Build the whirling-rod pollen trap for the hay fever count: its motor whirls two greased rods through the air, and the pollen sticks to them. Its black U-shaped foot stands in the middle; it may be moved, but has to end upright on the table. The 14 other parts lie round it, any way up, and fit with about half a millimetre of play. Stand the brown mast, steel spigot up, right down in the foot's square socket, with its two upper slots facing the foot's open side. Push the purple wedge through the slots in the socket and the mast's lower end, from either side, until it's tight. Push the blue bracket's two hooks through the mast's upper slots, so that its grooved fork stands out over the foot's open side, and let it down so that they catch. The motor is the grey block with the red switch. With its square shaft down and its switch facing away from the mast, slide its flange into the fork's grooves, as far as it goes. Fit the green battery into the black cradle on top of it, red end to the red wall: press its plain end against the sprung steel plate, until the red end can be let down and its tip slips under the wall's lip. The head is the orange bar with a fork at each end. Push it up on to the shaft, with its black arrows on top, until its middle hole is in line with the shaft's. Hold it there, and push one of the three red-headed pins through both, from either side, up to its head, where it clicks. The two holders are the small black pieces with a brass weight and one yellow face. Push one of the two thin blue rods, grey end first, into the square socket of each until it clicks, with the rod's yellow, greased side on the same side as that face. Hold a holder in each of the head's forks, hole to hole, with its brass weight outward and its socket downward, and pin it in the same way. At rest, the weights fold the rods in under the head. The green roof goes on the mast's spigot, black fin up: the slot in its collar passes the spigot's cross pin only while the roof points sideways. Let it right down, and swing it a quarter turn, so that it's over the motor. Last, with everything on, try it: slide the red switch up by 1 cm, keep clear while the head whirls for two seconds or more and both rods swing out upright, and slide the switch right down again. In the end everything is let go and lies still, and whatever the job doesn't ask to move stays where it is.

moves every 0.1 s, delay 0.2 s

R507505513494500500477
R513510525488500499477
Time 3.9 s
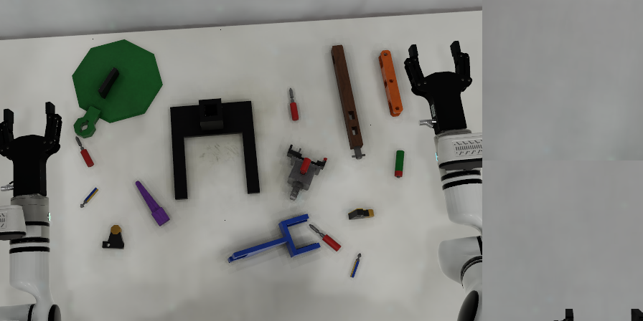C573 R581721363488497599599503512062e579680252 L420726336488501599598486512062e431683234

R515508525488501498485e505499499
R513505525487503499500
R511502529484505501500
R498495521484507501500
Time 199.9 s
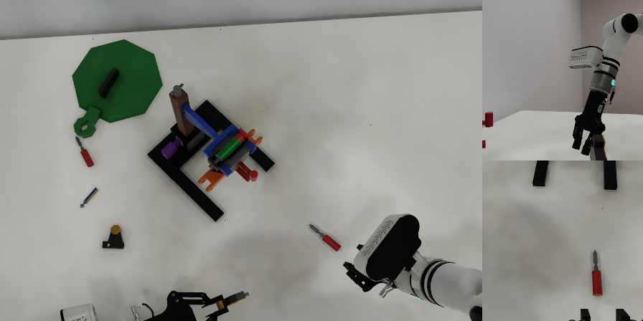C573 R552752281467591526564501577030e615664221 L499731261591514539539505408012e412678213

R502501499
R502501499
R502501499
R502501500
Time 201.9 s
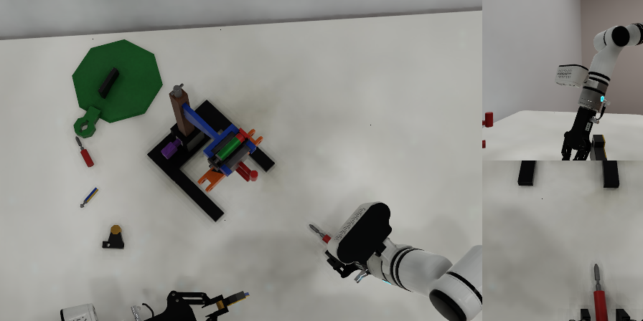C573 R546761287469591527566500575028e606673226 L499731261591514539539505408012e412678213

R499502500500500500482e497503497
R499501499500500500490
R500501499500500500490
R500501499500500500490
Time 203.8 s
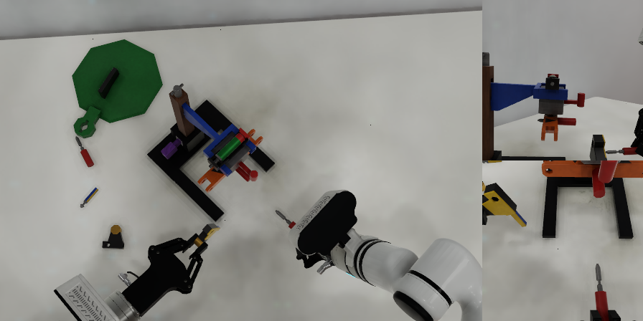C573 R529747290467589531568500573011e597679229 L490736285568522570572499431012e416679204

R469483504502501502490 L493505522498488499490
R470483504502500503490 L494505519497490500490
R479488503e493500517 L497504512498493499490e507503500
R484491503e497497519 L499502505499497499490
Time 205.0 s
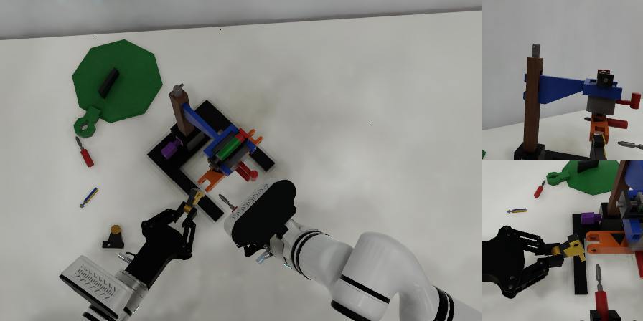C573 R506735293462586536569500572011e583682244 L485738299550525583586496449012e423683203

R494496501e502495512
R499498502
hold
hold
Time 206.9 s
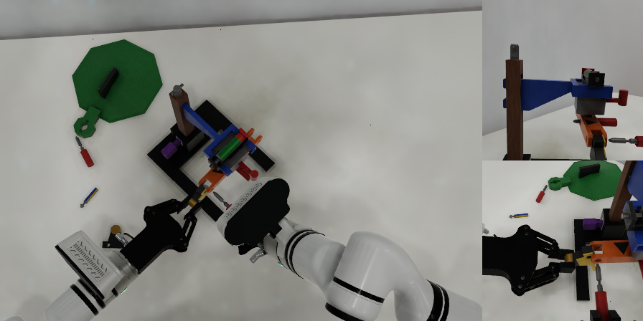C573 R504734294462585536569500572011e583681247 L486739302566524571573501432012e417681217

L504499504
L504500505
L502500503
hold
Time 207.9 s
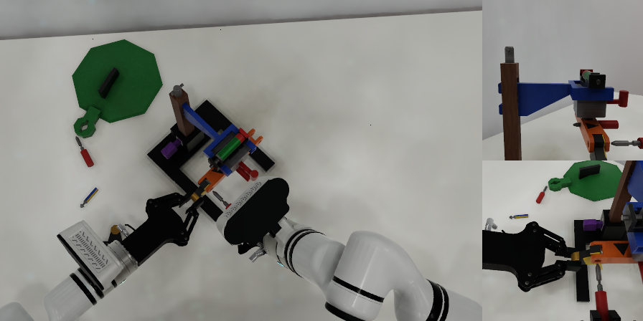C573 R504734294462585536569500572011e583681248 L487738304568524570571503430012e417680221

R495500504e501493515
R496500505
R497501504
R496500504
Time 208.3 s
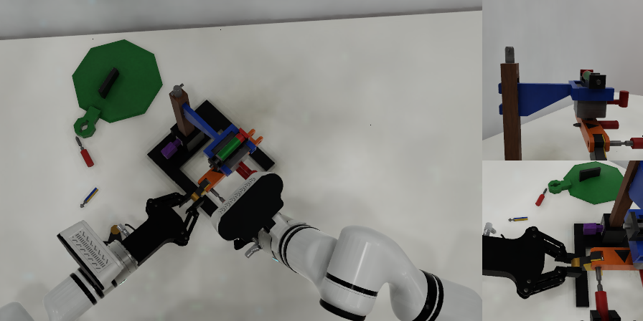C573 R502734296463585537569499573011e582679252 L487738304568524570571503430012e417680221

R495500505e499494512
R494500505e499493514
R495500506
R495500506
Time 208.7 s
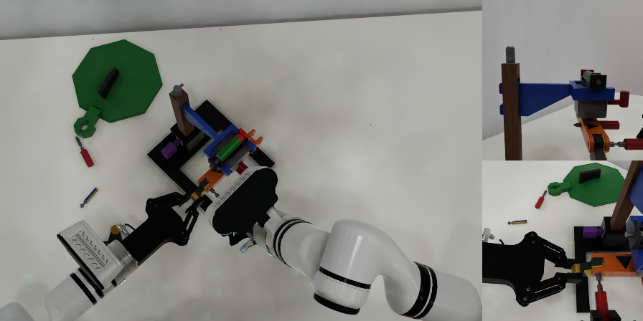C573 R501734297462585536569500572011e581678254 L487738304567524570571503430012e417680221

R495500506
R494500506
R494500506e498493512
R495499506e499492513
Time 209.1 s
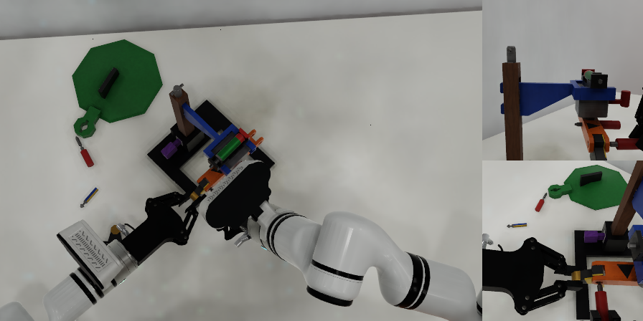C573 R498734299463585536569499573011e580677258 L487739304567524570572503430012e417680221

R497498505 L502499500
R499499502 L501499500
hold
hold
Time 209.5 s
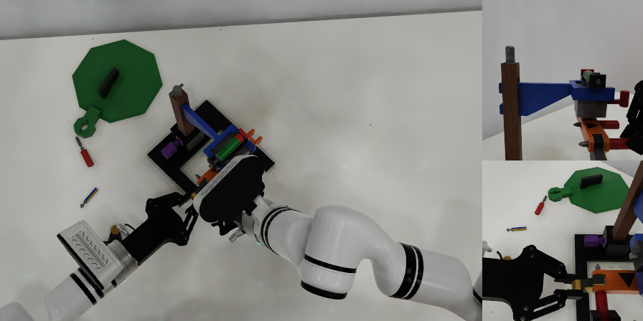C573 R497734301463585536568499573011e579675261 L487739304567524570571503430012e417680221

hold
L500500500500500500514
L500500500500500500509
L494498494500500500507
L488496489
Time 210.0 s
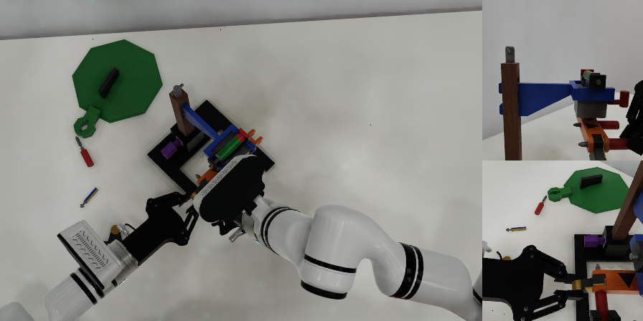C573 R497734301463585536568499573011e579675261 L487738304567524570571503430013e417680221

R500500500500500500514e503494507 L484497487
R500500500500500500509e503493508 L484498486
R504493497500499500507 L491499479
R508487493 L497501472
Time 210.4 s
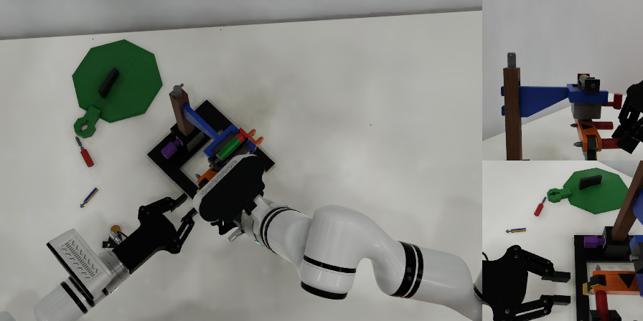C573 R497733301462585537569499573016e579674262 L484736300568524569571503430020e414679217

R509485493 L501503466
R508487493 L501503465
R506491494 L500502474
R506485493500500499514 L498502489
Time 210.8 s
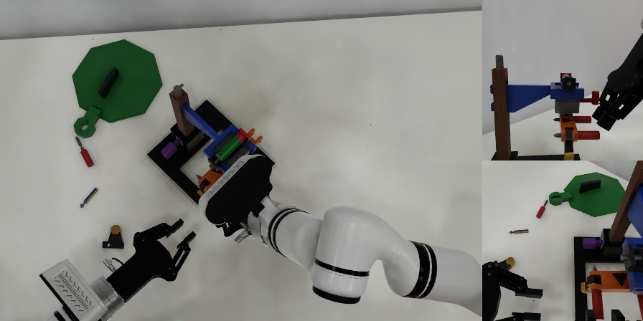C573 R498729299462585537568499573020e581673263 L484736290568524569571503429020e412677209

R508477492500500499514 L498501498
R502471503500500500509
R498471514 L498501500
R496475516 L498501501
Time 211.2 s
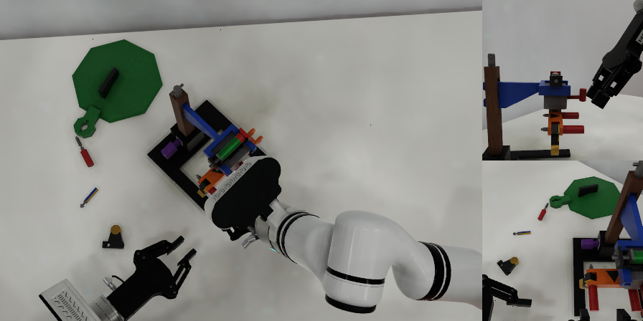C573 R501721297462585537569499573032e581671266 L484736283568524569571503430020e411677204

R493481519 L498501501
R491482524499500498500
R491484524
R488487524e484487512
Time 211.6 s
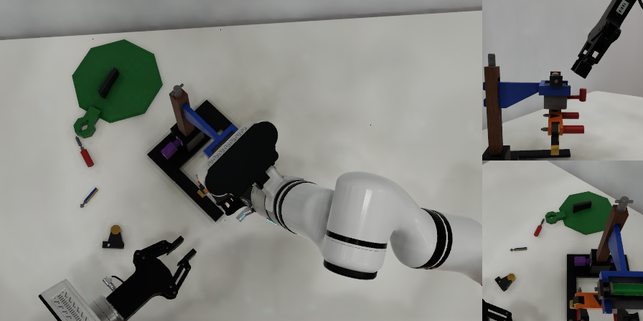C573 R499712304462585536568499573033e578666272 L484736283568524570571503430020e411677204

R486489528e483487511
R485490524
R483493524
R482496525
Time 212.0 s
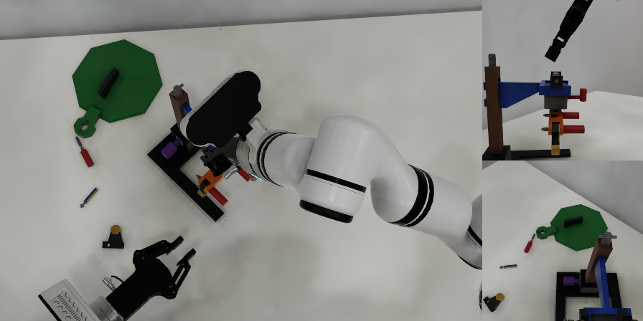C573 R495706316464586536569499573033e571659278 L484736283568524570571503430020e411677204

R483497523499501500500
R488497514
R490499511
R490501510
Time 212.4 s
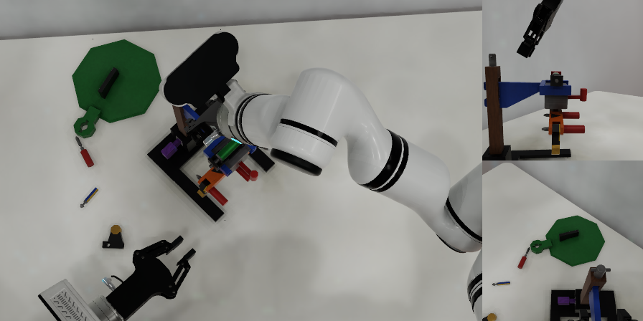C573 R489704326464586536569499573033e565655281 L484736283568524570571503430020e411677204

R490501509
R491500508
R493499506
R494499506
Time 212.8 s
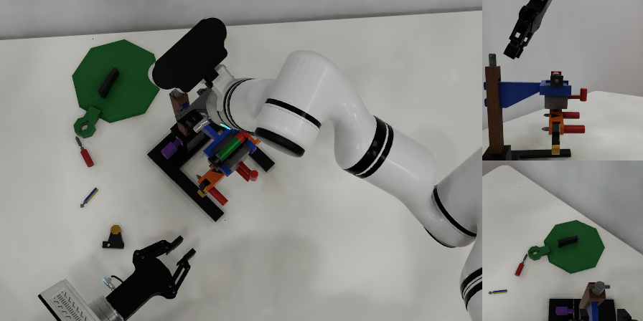C573 R486705330464586535569499573033e562653282 L484736284568524570571503430020e411677204

R494500505
R494500505
R494499505
R496498503
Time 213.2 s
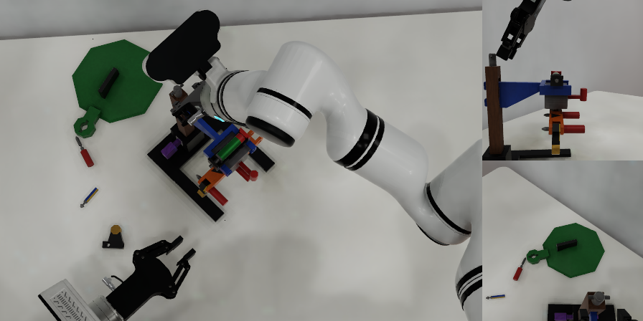C573 R484706332464586535569499573033e560652282 L484736284568524570571503430020e411677204

R497498501
R498498500
R499498500
R499498500
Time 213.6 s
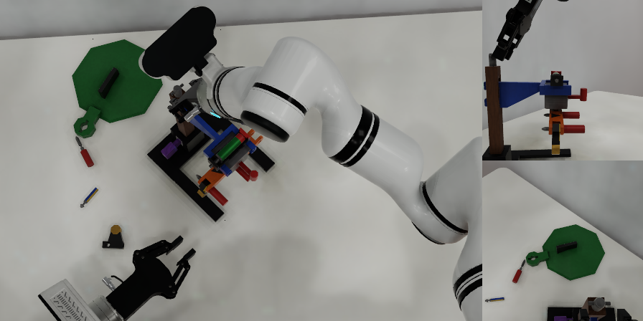C573 R483706333464586535569499573033e559651283 L484736284568524570571503430020e411677204

R499498500
R499498501
hold
hold
hold
